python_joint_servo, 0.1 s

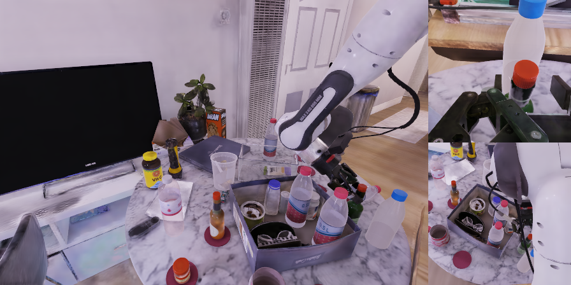R joints 20 35 -25 -119 4 95 -16, 312 -59 145, -85 -6 -52, -7 100 0, 60. Camera 280 617 600, 63 -63 -46, -71 -70 -2
arm.servo_j([0.355, 0.610, -0.441, -2.076, 0.075, 1.656, -0.274])
arm.gripper.move(0.060)

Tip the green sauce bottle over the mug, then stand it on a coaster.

arm.servo_j([0.354, 0.627, -0.438, -2.077, 0.063, 1.678, -0.291])
